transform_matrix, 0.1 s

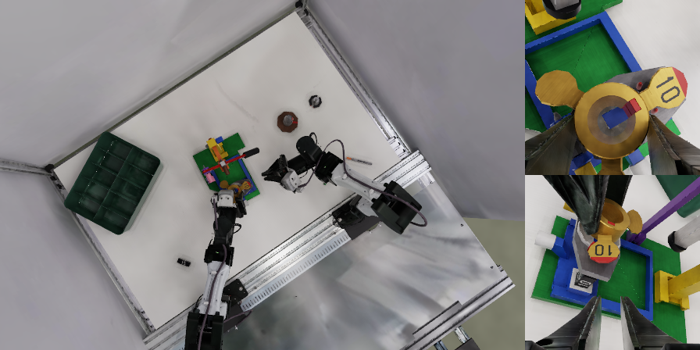R 275 -79 147, 13 97 -23, 88 -1 47, 16. L 291 43 107, 68 -60 -42, -59 -79 17, 48. Camera 205 -15 1425, 6 -4 -100, -56 -83 0
right matrix: -0.454 0.882 0.128 0.275 0.261 -0.006 0.965 -0.079 0.852 0.472 -0.228 0.147; gripper: 0.016
left matrix: 0.431 -0.591 0.682 0.291 -0.130 -0.788 -0.602 0.043 0.893 0.171 -0.416 0.107; gripper: 0.048

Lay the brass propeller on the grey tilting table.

right matrix: -0.456 0.881 0.128 0.275 0.262 -0.005 0.965 -0.079 0.851 0.473 -0.228 0.147; gripper: 0.015
left matrix: 0.425 -0.591 0.686 0.293 -0.124 -0.788 -0.603 0.041 0.897 0.172 -0.408 0.103; gripper: 0.005
